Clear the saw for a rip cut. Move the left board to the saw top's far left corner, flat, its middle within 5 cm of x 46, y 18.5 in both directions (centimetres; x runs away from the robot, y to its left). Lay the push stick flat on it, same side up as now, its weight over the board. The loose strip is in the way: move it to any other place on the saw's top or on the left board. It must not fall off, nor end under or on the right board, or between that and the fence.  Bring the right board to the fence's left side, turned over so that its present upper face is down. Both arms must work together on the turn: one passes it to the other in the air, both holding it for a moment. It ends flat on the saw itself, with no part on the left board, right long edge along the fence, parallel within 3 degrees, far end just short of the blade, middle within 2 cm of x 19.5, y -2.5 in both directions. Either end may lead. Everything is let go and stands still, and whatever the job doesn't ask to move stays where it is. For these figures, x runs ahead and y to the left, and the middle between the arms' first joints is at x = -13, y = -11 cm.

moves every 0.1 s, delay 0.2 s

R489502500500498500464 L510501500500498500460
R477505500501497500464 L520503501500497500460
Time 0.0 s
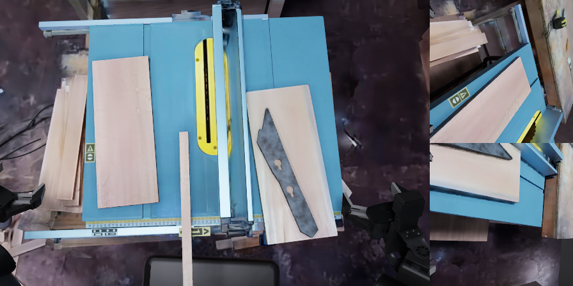C577 R586726277484561578598500520107e571716163 L394725286535559572590500456107e420719181

R453511499501494501472 L545506502499494500460
R434516497501491502491 L563509503498491500469e527502481
R430519491501490502500e493490473 L578509503499492498482e529500480
R435522485501490502500e500486469 L579511500498492499491
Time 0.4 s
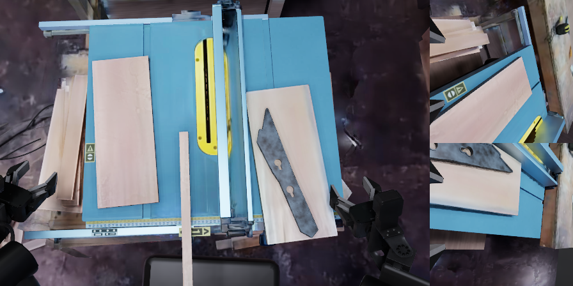C577 R570730278479559578596499527071e568715159 L409726288526560576594501467057e428720178

R455519484500493501500 L581511501498492498500
R470516487499496501500 L582510501499492498500
R487508493e511494493 L576510496498492499500
R495504496e517495498 L573512491498492499500
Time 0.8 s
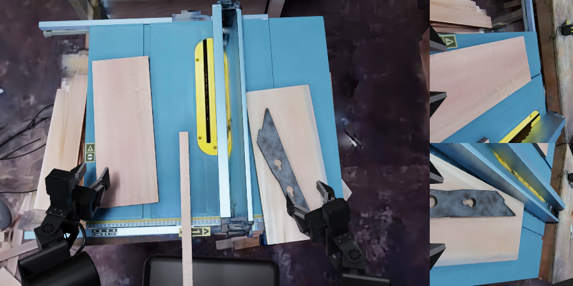C577 R551736274471557577593499536071e566712151 L438731287514562577598501482048e438720172

R501502499 L571513486498491499500
L573516481498490499500
L573518478497490499500
Re513497501 L573520477496491499500
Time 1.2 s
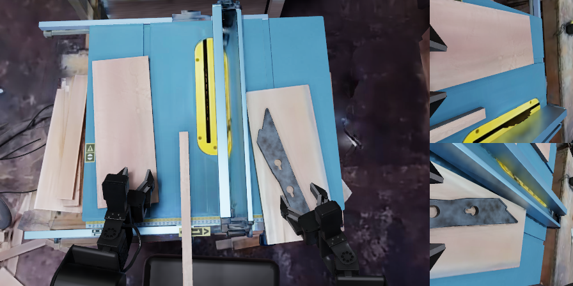C577 R549737274470557576593500537071e570710150 L460734284504562578600501494048e441719169

Re516496501 L556516482497494499500
R502501499 L535510489498499499500
L514503496e498501504
L506501499
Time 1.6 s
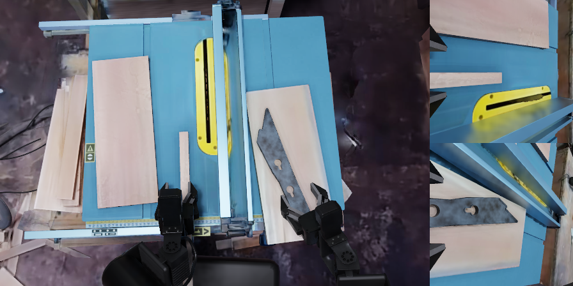C577 R550737274470558576593500537071e572710150 L481740277497565576600500504048e443718167

hold
hold
hold
hold
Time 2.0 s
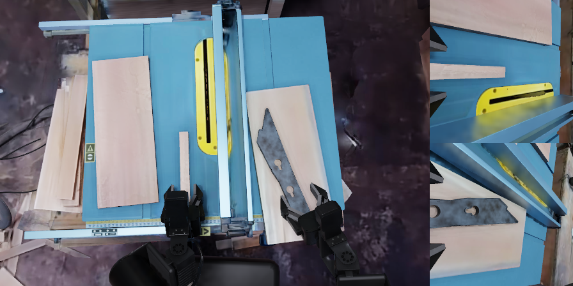C577 R549737273470558576593500537071e572710150 L482740276497565576600500504048e443718167

hold
hold
hold
R500504499 L500505501
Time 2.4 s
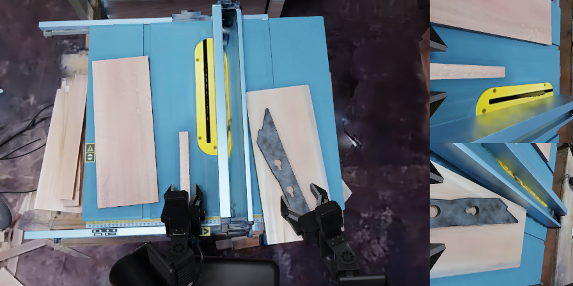C577 R549737273470558576593500537071e573709149 L482740277497565576600500504048e442718167

R500509498 L500510501
R500516497 L500518500
R500521497499501500500e508495496 L500524499e477502506
R500518497e511495498 L500521497e475502509
R499511498 L498512500
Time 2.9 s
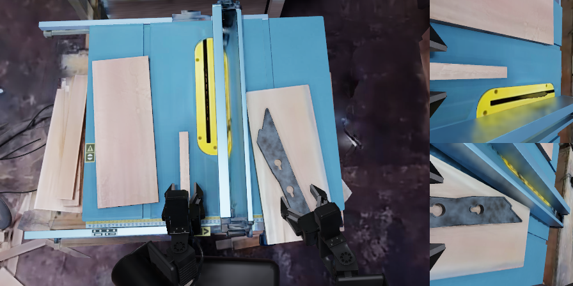C577 R550742273471558577594500535071e573708148 L483747277498565576600498505048e439719168

R498505499 L500504501
R498502500 Le496501504
hold
hold
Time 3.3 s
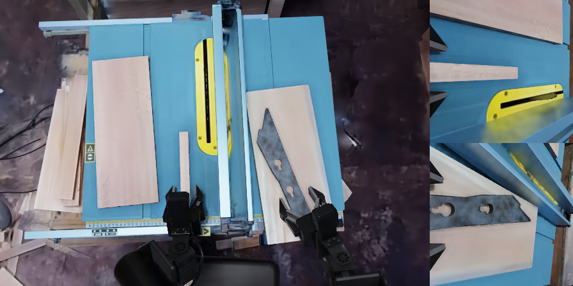C577 R550745272471558576594500535071e575707147 L482750277497565576600500504048e434719169

hold
hold
R499499500500500500460 L501500500499500500460
R499499500500500500460 L501500500499500500460
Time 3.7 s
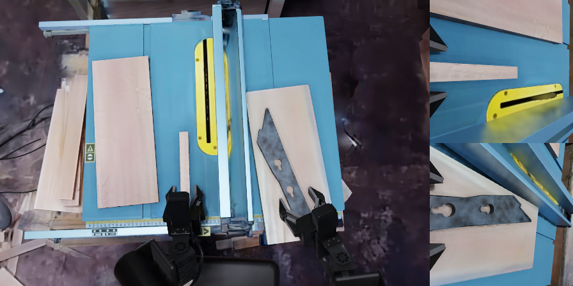C577 R550745272471558576593500536071e575707147 L482750277497565576600500504048e433719170

R499499501500500500460 L500499501500500500464
R500500500500500500460 L500499500500500500477
R500500500500500500460 L500499500500500500477
R500500500500500500460 L500500500500500500477
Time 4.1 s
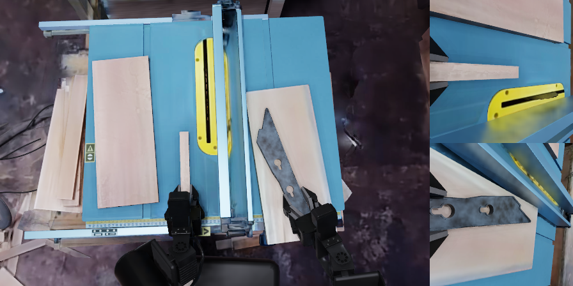C577 R550745272471558576593500536042e575708148 L483750277497566575600500504023e434719170

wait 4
R500493502 L499493501
R499486504 L499487503
R498469509 L493474511e497504517
R497454514 L488465517e498506525
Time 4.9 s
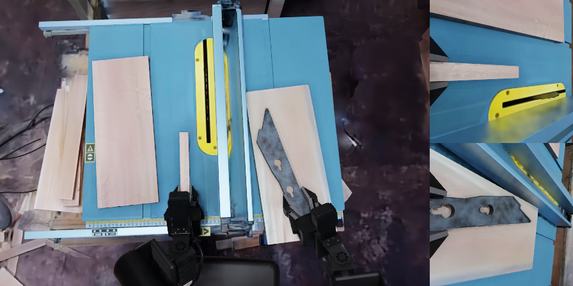C577 R550744272471559575594501535042e576709150 L482749277497566575600501503023e434720172

R489451519e504518539 L469470533503499500490
R481456521503500500490e498520548 L456481541502498500490
R464471522 L444488547502496501490
R448481524503500501490 L442492550502496500490e469499540
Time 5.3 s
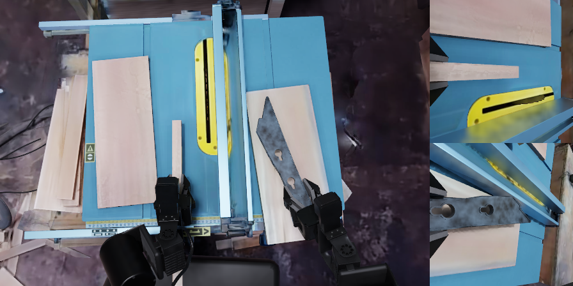C577 R546729277472561574594500535042e574715163 L472740287497567574600501503023e431721182

R438489522 L439494550501497500490e460494541
R436491521 L436494551502497502490
R438492520501499502490 L438493550502497502490
R440493520501500501490 L441494548501497501490
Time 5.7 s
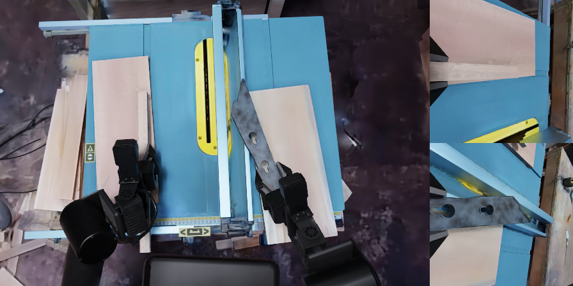C577 R526725287473559576594500533042e563721180 L450739307496567574600500506023e421720196

R456494514 L447499543501497501490
R470495508e487499515 L454505538
R488497505e500500509 L470514525
R497497503 L482518514
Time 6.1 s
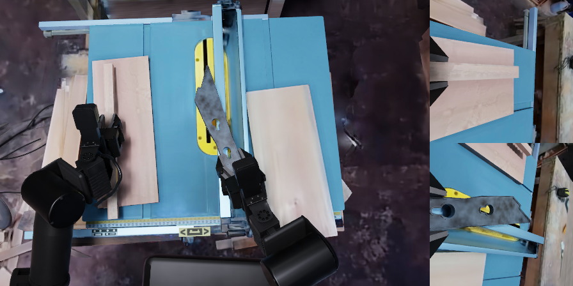C577 R508723293473559576594500533042e552722190 L430740324494566574600500508023e412716207

R501498503 L494515505
L497508501
L500502501
hold
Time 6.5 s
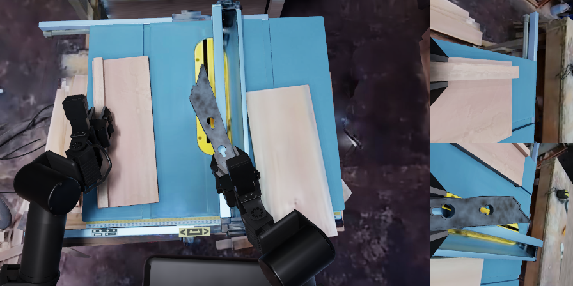C577 R507723294473559576594500534042e552722192 L426746328493566575600500509023e409713209

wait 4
L500500500500500500525
L500500500500500500525
L500500500500500500521
L500501499500500500506
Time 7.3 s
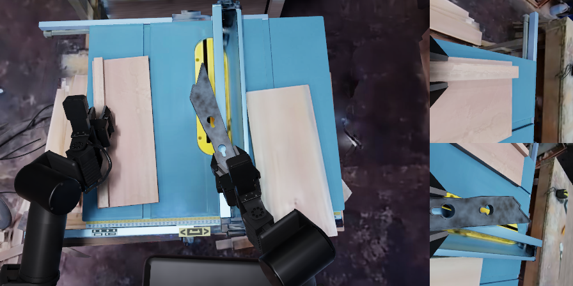C577 R507723294473558576594500533042e552722192 L426746328493566575600500509041e409713209

hold
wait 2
R490501501500501501490 L500494498
R480502502 L500488498
R455504503500501500490 L497475496500503500500
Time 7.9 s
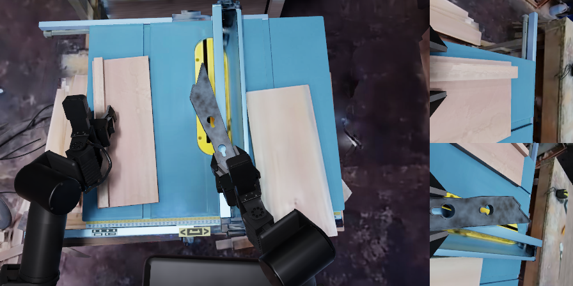C577 R506723295474558577595500532042e551722194 L426745328493566575600500509047e408713210

R437504506501502500490 L496466495500507500500
R427508506501501500490 L490468494499517502500
R427510506501501500490 L488476491497526503500
R432519503 L479482488496529506500
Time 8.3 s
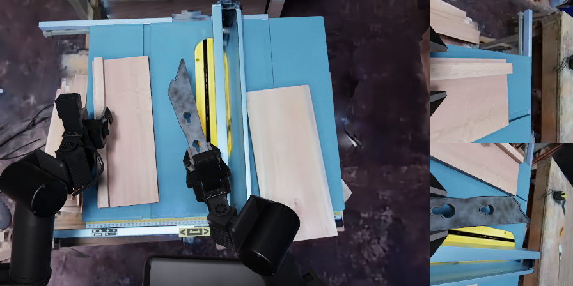C577 R484725298477557579596501527042e550720203 L427736325506568573600499493047e400707210

R439526502501499499490e495482548 L480486487496532507500
R449533500e495480545 L479489486496532507500
R460536502501499497490 L479491485495532507500
R475531501501499497490 L480491485495532506500
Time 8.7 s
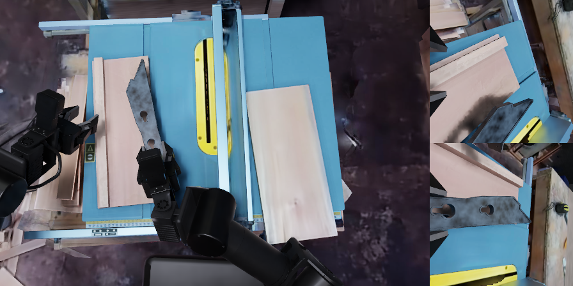C577 R459735300476557579596503526042e548714220 L422729319534572560585503448047e380687211

R484523500502498497490 L480489486495532506500
R491515500 L481489487495531505500
R496509500 L484489490496529504500
R497503499 L488491495498520503500
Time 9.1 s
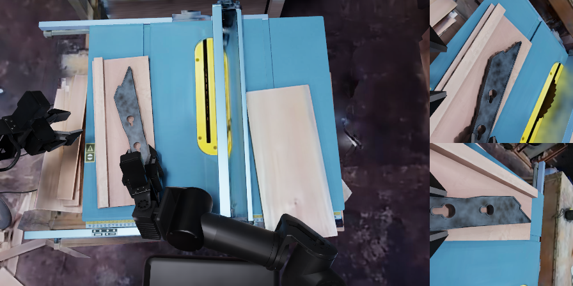C577 R452746301478558579596500526042e547708230 L415726312552579531549502413047e372671212

R497501498 L493493499499512501500
R498499498 L498496501500506500500
R498499498 L500498503
R498500498 L501499501
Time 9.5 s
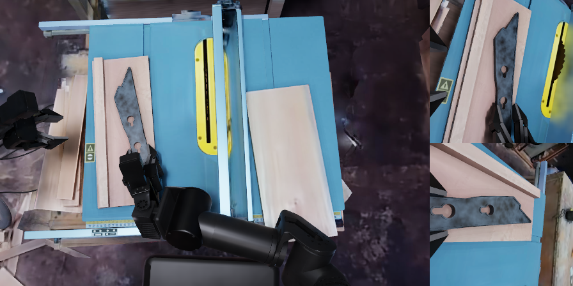C577 R452747301478557579596500527042e547707232 L412724310555582517529500404047e372669215

R498500499 L501499501
hold
hold
hold
hold
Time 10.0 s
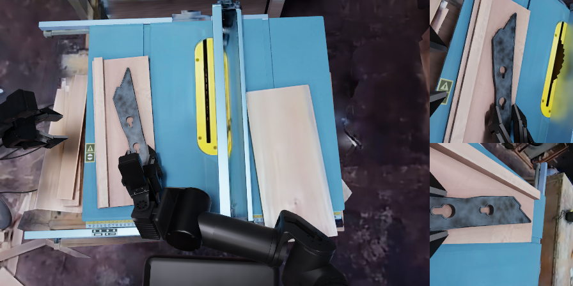C577 R452747301478557579596500527042e547707232 L412724310555582517529501404047e372669216

R500500500500500500530 L501500500500500500540
R500500500500500500530 L501500500500500500540
R500500500500500500525 L500500500500500500540
R500500500500500500508 L500500500500500500523
L500500500500500500511
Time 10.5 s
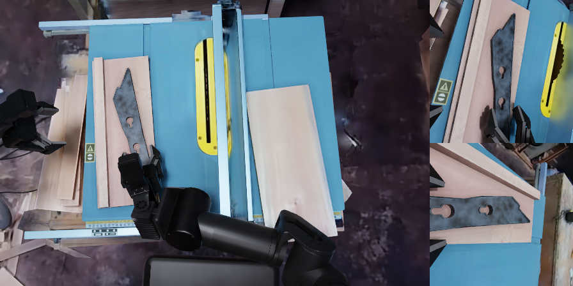C577 R452747301478557579596500527069e547707232 L412724310555582517529501404088e372669216

hold
hold
hold
hold
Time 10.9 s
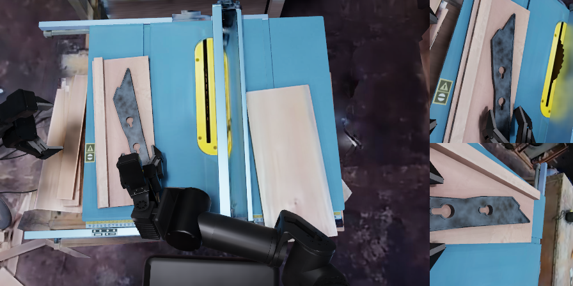C577 R452747301478557579596500527070e547707232 L412724310555582517529501404100e372669216

R501492499
R502483498
R514468502
R527458506
R550458516500499500500 L508502497500503500500
R567463521499498500500 L515503493500506501500
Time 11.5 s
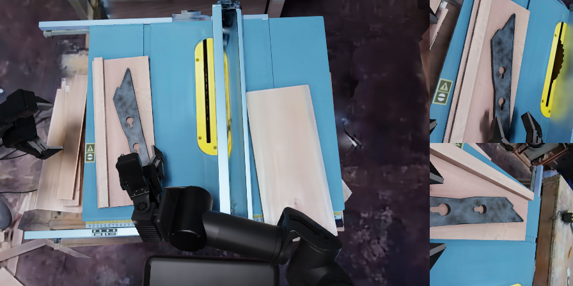C577 R456736300477558578596500528070e554705234 L412724310555582517529501404100e372670216

R581474534498502499500 L533508484499512502500
R582480540497503499500 L546511477499518502500
R584490549496505498500 L555513473499521502500
R583495554496507498500e539482497 L555514473500521503500
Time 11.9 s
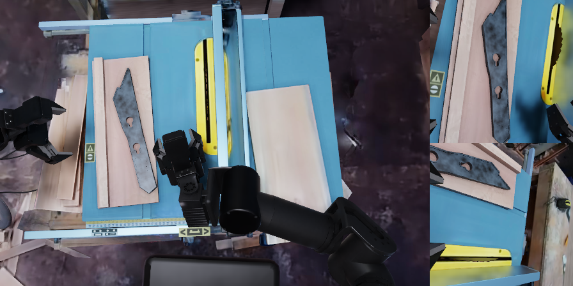C577 R485725309476562575596501529070e575699236 L423726304555583508513501401100e373671217

R584499556495508498500e530484498 L557513473500521502500
R582501554494508499500 L557512473499521502500
R572511553495507498500 L554513473499519502500e518525513
R561519554496507498500 L553514474500517501500e519526511
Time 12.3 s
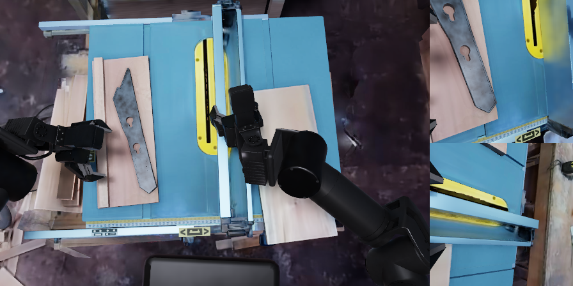C577 R518725329483568571598502521070e589691237 L445732292551586492484500401100e378678220

R546532549495505498500 L548519474499510500500
R535539546495504498500 L543522473499504500500
R521530532496503498500e477496515 L539522474
R514518521498502499500e482498511 L537521474
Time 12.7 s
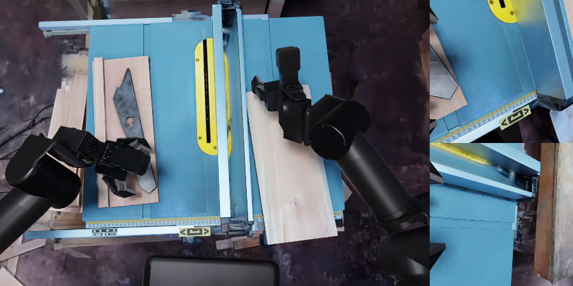C577 R539737350489573567599501515070e589686241 L464739282547587486469501405100e384686223

R505507510 L526516480
R504502503 L518511486
L508506493
L503502496
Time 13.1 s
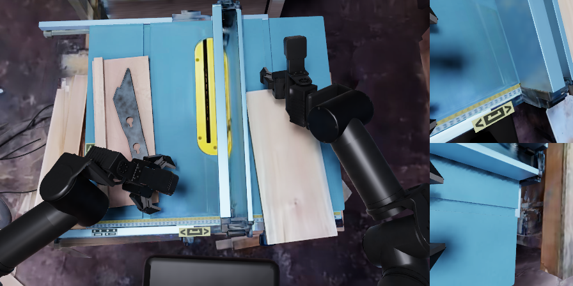C577 R543742355491574566599501513070e584685245 L474745275547587485468501405100e388691223

L500501498
hold
hold
hold
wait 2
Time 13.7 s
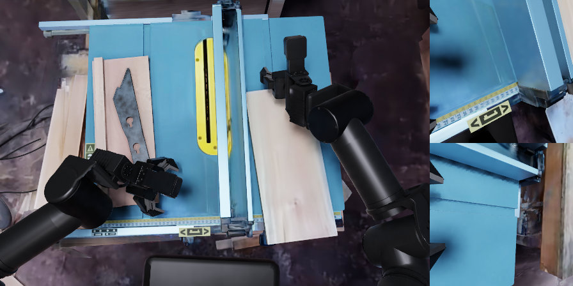C577 R543742355491574566599501513070e584685245 L475746274548587484468500405100e388692223

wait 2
R500505500 L500505500
R500509500499501499500 L499510501
R500519499 L498518500499501501500
R500524499 L499524500
R501524496 L498520502
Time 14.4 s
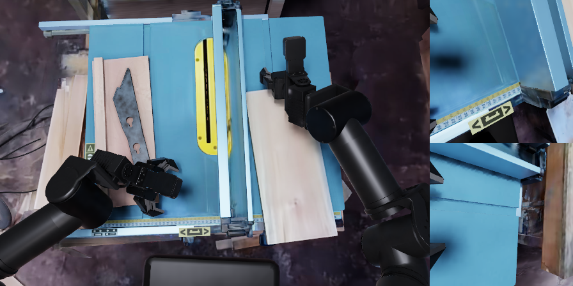C577 R543745355492574566599500512070e583685245 L475749274547587484467500405100e389693223

R501520494 L495515503
R502511489 L490508511
R502506485 L485504516
R504503482 L479500523500501500500
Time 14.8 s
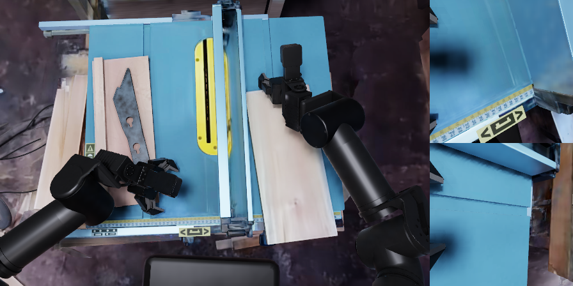C577 R543752353492575566599500512070e583688243 L473756276547587483467500406100e390694223

R505502480 L473500529500501501500
R505505478 L471500533501501502500
R505506478 L472499533501501501500
R504507482e507510487 L472499532501501501500
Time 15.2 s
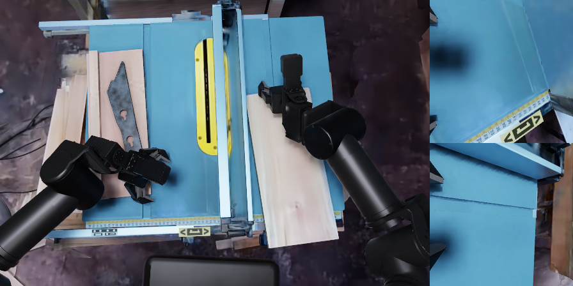C577 R543751347492574567599500512070e587691239 L465756284546586480463499407101e391692226

R504508486e504509490 L472499531501501501500
R503505492 L476499528
R502501497 L479499525500500501500e510500512
R503486495 L485500517e508501508
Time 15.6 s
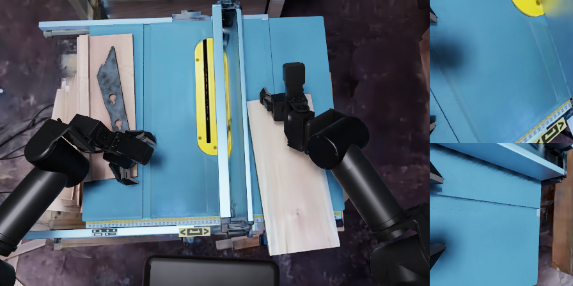C577 R544750343492573567599500512070e590692235 L456756295546586479460499408102e393691231

R504471492 L491500511
R511466469502498499500 L496498504
R518467447505497499500 L499496500
R525483424504496499500e552503436 L503485496
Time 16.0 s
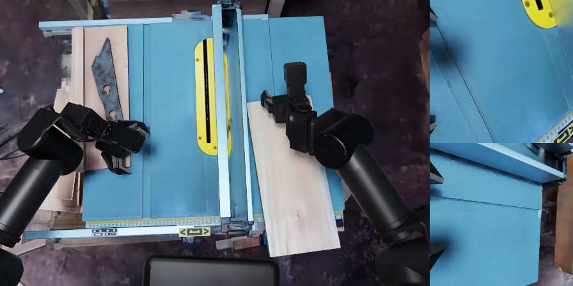C577 R544740337491574567599500513070e597691229 L453756299546586479459499409102e395691234

R526490413504496499500e553493425 L506476493
R528493408503496499500 L506466494
R527493406503495498500 L505459496
R527495409503495496500 L508456499
